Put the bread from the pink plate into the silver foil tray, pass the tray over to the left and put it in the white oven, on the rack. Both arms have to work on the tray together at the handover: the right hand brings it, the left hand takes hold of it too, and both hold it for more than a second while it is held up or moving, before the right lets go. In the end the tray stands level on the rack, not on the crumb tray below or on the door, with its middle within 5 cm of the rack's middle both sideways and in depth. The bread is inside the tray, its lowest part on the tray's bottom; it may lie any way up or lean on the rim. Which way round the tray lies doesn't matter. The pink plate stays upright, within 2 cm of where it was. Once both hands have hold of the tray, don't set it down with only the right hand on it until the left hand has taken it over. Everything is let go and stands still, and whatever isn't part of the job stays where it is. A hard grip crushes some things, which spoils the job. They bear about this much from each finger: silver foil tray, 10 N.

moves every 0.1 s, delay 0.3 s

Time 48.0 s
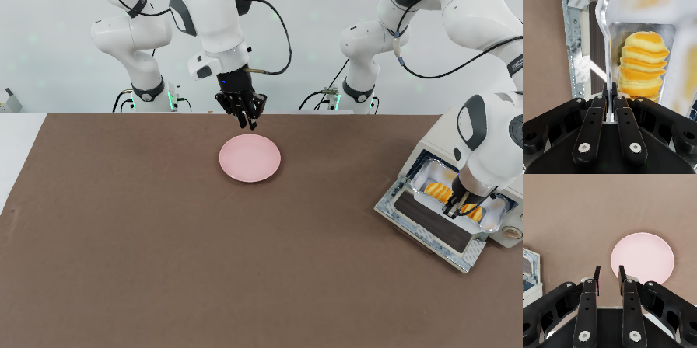C554 R500658402524596487415527546026e411582505 L633691365513598515563481575006e616598472

L506500518500502504500
L506499515499502504500
L504499512499502504500
L502500510499501504500
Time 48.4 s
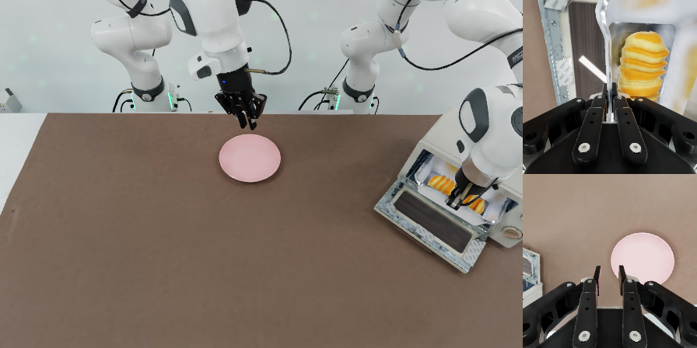C554 R500658402524596487415527546026e411582505 L636691370513598515564480575006e616595476

L501502509500501503500
L500502508500501503500
L499502507500502503500
L499502505499502503500
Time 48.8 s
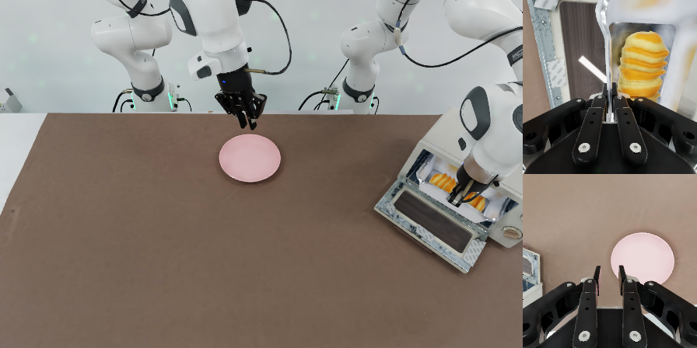C554 R500658402524596487415527546026e411582505 L638692372513598515564480575006e616594477

L499501505499502503500
L499500506500501503500
L499500506500501503500
L499500506500501503500
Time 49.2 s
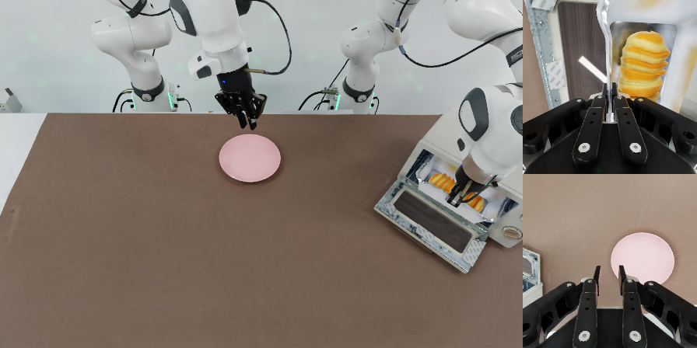C554 R500658402524596487415527546026e411582505 L638693372513598515564481575006e616594478

L499500506500501503500
L499500506500501503500
L499500506500501503500
L499500506
L499500504
hold
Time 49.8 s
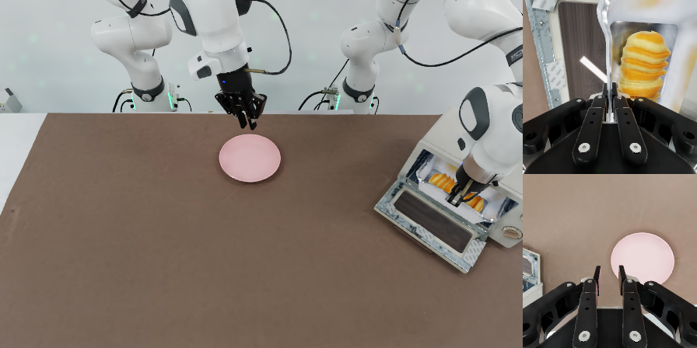C554 R500658402524596487415527546026e411582505 L638693373511598514564482574006e616594478

hold
L499500498
L499500498
L499500498
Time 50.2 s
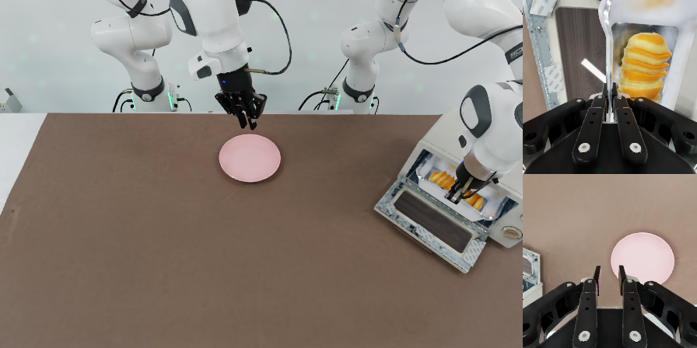C554 R500658402524596487415527546026e411582505 L638693374510598514565483574006e616593479

L499500498
L499499498
L499499498
L499499498
L499499498
L500499498
L501499498
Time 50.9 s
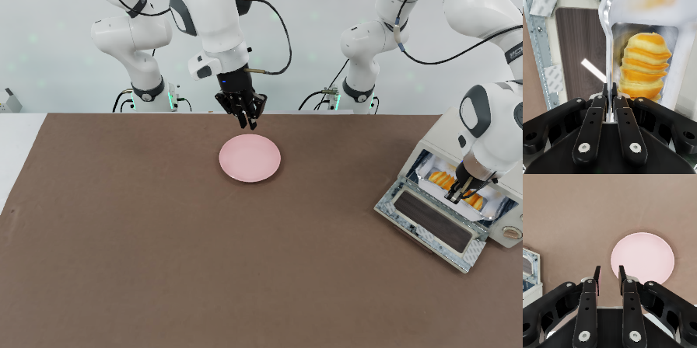C554 R500658402524596487415527546026e411582505 L637693374510598514565483574006e616593479

L502499498
L502499498
L502499498500500500514
L502499498500500500514
L501500498500500500514
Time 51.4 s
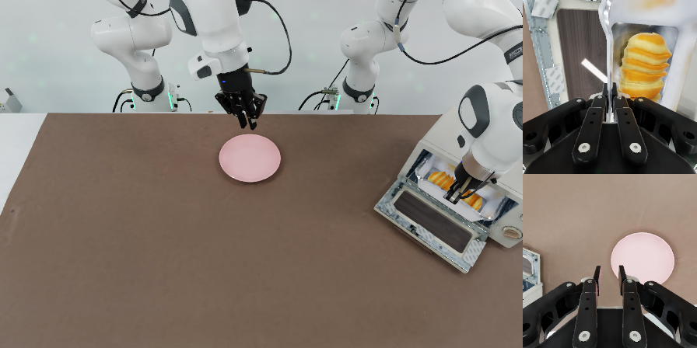C554 R500658402524596487415527546026e411582505 L637693374510598514565483574006e616593479

hold
hold
hold
hold
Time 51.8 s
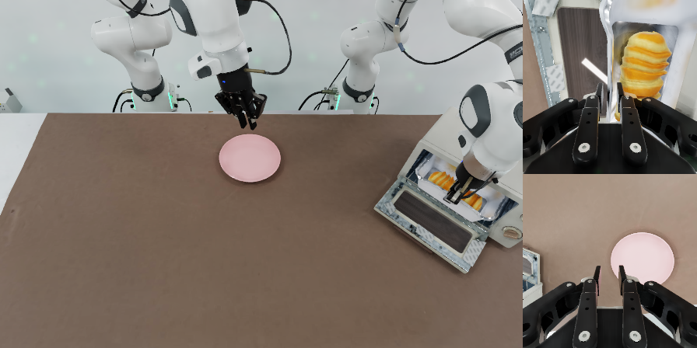C554 R500658402524596487415527546026e411582505 L637693373510599514565483574020e616593479

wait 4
L500496499
L500492499
L499482498
L497474498
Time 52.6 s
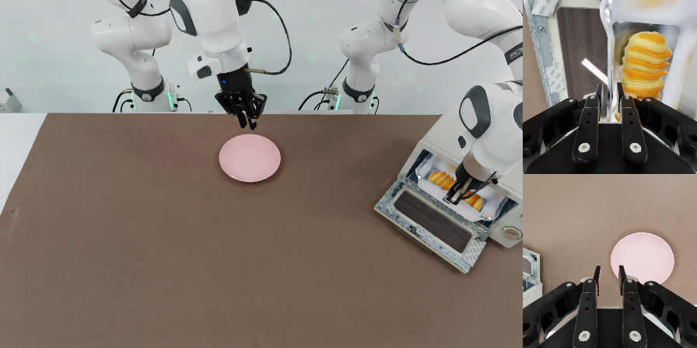C554 R500658402524596487415527546026e411582505 L637693373510598514565483574020e616593479

L494464497
L490457495
L484449491
L480443487
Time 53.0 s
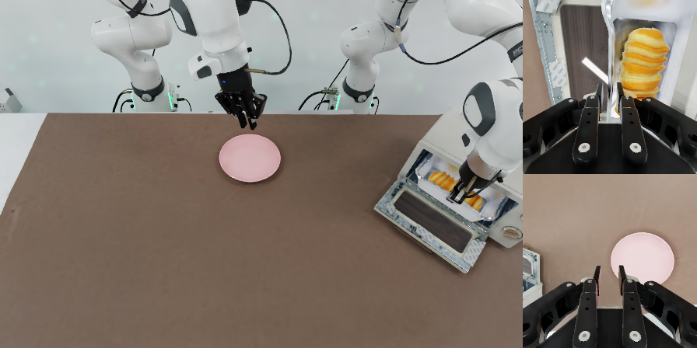C554 R500658402524596487415527546026e411582505 L638688372510599514565483574020e616593479

L476440484
L475441481
L479455483
L484468485
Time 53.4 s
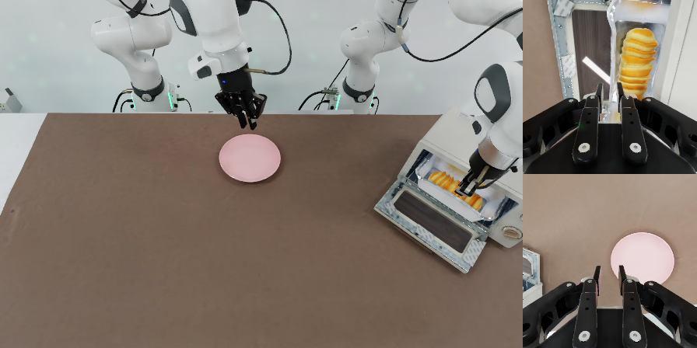C554 R500658402524596487415527546026e411582505 L635672369511598514565483574020e615594478

L490485489
L494495493
L496499496
L496499499
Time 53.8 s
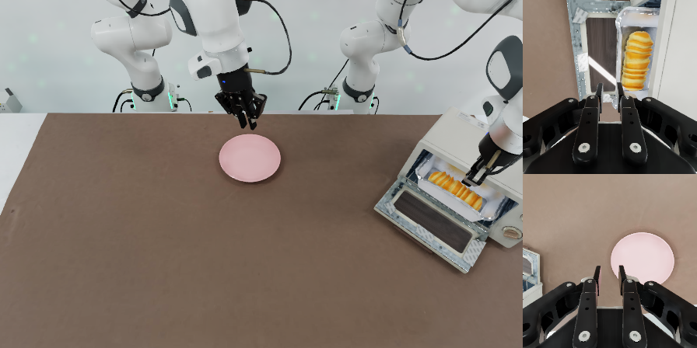C554 R500658402524596487415527546026e411582505 L630660364510599513567484573020e614595476

L495498501
L496497501
L497498501
hold
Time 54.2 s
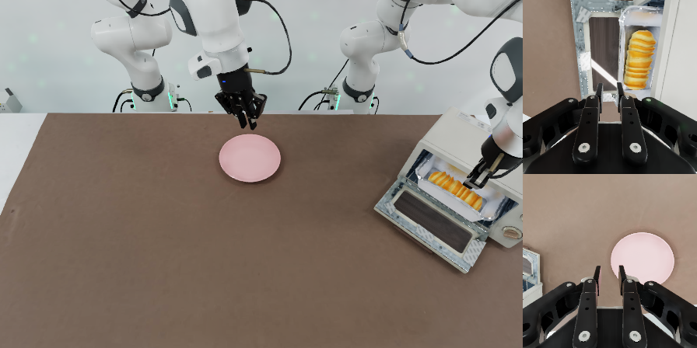C554 R500658402524596487415527546026e411582505 L630660363509599514566483573020e615596474

hold
L503500501
L503500501
L503500501
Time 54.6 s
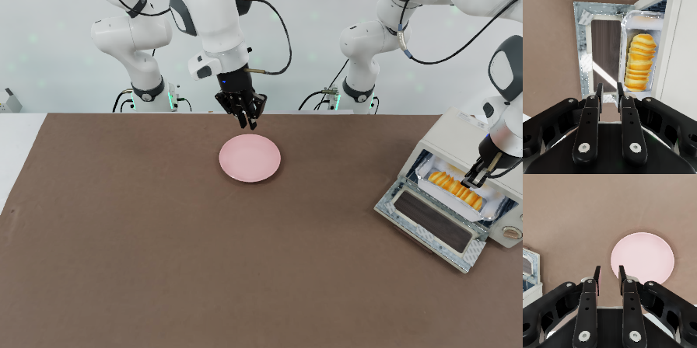C554 R500658402524596487415527546026e411582505 L628660363509599514565483574020e614597473

L502500501
hold
hold
hold
hold
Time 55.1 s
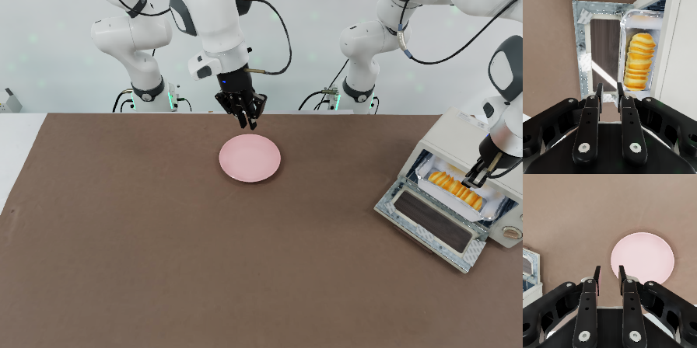C554 R500658402524596487415527546026e411582505 L629659363510598514565483574020e614597473

hold
hold
hold
hold
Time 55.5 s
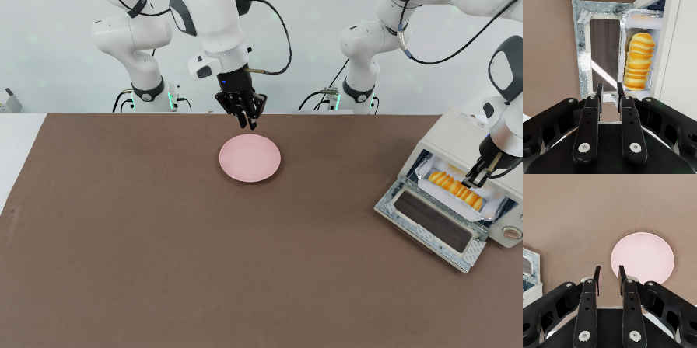C554 R500658402524596487415527546026e411582505 L629659363510598514565483574020e614597473

hold
hold
hold
hold
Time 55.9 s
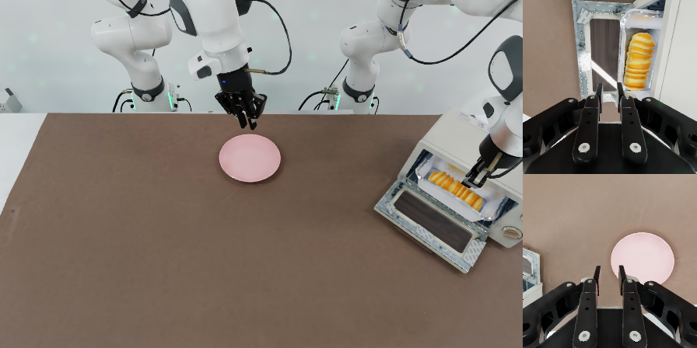C554 R500658402524596487415527546026e411582505 L629659363510598514565483574020e614597473

hold
hold
hold
hold
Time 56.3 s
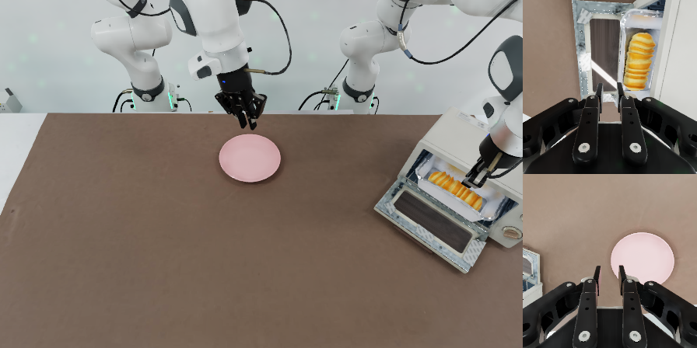C554 R500658402524596487415527546026e411582505 L629659363510598514565483574020e614597473

done
